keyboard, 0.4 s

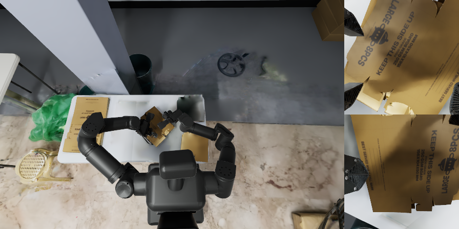R -75 1195 410, -38 88 29, -55 -46 69, 0. L -174 1211 255, 10 99 -1, 94 -10 -32, 82. Camera 1314, 0 94 33, 100 0 0

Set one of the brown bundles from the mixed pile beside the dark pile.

R> d1 f16 w1 L> a1 f16
